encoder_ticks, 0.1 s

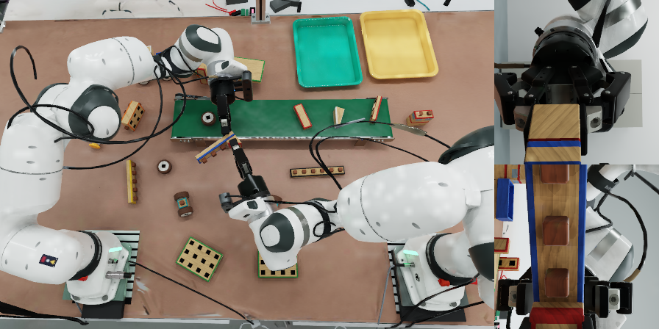R joints 69 24 15 -127 -118 98 61, 291 74 250, 93 38 0, 0 0 100, 31. L joints -15 61 -25 -65 -39 55 41, 321 99 252, -99 -11 0, 0 0 100, 53. Camera -22 4 1024, 31 4 -95, 1 -100 -4
2833,2325,2218,601,705,3162,2738,31,1876,2739,1768,1305,1608,2669,2514,53

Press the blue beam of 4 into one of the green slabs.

2833,2325,2218,601,705,3162,2738,0,1876,2747,1765,1312,1608,2664,2510,54
